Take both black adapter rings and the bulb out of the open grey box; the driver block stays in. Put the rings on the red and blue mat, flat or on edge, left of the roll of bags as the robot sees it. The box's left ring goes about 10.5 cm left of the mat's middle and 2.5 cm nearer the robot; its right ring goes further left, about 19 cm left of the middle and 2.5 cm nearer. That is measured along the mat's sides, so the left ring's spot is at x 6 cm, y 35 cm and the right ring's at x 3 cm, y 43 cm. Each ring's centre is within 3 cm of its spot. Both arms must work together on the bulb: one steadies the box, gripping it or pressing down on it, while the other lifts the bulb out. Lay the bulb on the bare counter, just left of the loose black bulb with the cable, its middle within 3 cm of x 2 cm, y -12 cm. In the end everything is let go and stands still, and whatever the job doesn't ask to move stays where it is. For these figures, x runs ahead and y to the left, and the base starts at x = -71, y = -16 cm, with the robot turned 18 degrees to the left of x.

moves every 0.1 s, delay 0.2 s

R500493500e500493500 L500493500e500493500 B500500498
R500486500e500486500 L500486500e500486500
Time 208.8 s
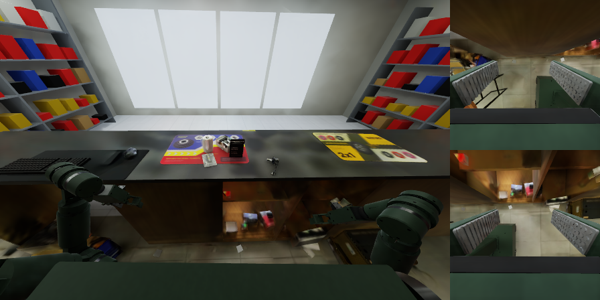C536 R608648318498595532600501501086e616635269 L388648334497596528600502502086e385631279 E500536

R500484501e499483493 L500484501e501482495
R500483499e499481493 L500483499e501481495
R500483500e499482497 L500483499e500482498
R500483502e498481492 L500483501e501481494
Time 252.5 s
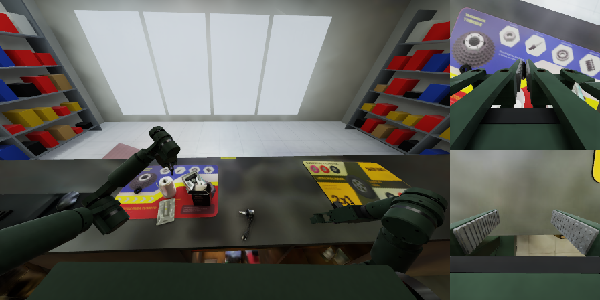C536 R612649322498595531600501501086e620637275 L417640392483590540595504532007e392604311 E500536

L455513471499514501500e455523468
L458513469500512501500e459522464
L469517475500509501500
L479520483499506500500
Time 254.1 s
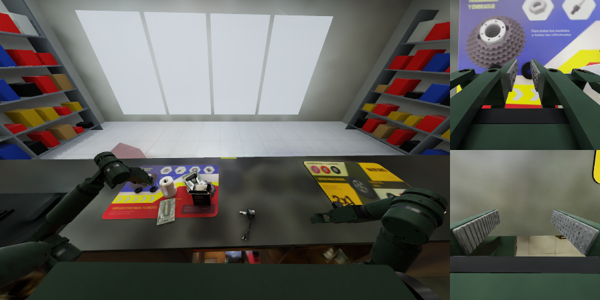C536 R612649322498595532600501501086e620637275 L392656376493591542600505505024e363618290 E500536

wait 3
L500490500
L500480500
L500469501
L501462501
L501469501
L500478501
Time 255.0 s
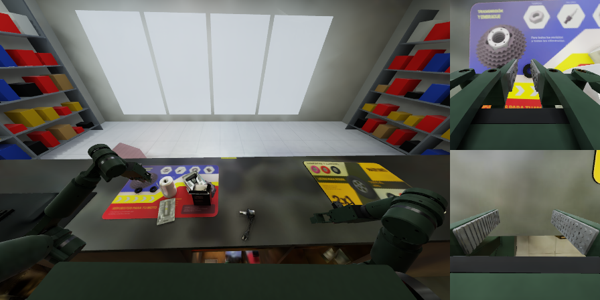C536 R612649322498595532600501501086e620637275 L392642376493591542600505505024e364614294 E500536

L500489501
L501497501
hold
hold
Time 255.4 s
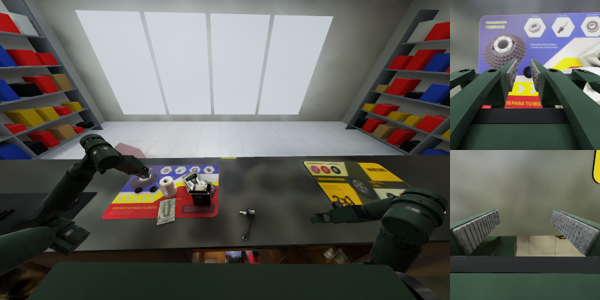C536 R612649322498595532600501501086e619637275 L392638376493590542600505505024e364611297 E500536

hold
B500505500
B500510500
B500514500
B500518500
B500519500
B500519500
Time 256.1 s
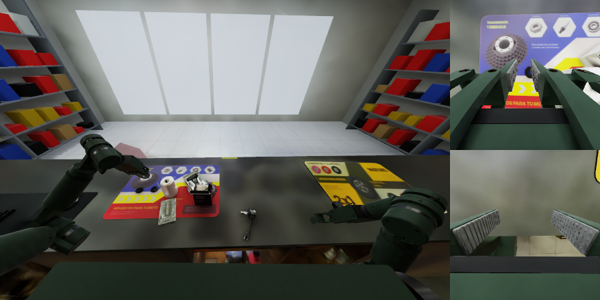C536 R608645318498595532600501501086e616634271 L388635372494590542600505505024e361608294 E500536

B500519500
B500519500
B500518500
B500518500
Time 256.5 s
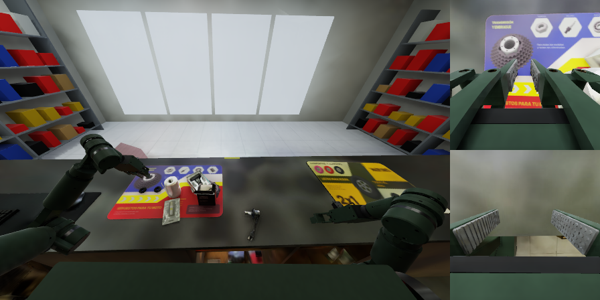C536 R611645317498595532600501501086e618633271 L391634373494590542600505504024e363607294 E500536

B500518500
B499519500
B499519500
B500519500
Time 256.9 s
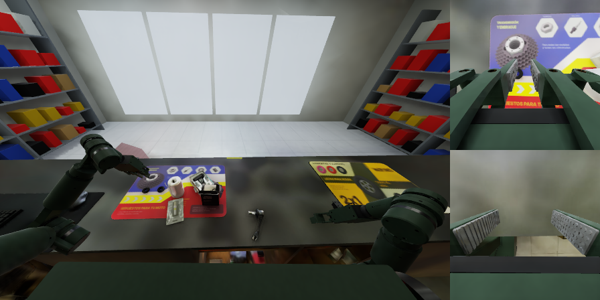C535 R609645319498595532600501501086e616633272 L389634373494590542600505505024e362607295 E500536

B499519500
B499519500
B499519500
B499519500
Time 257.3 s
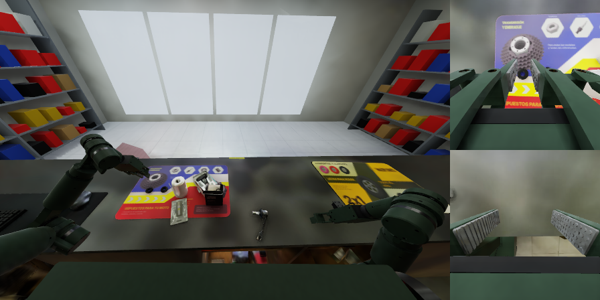C536 R607646318498595531600501502086e616634271 L387635371493590542600505506024e361608292 E500536

B499519500
B499518500
B499518500
B499518500
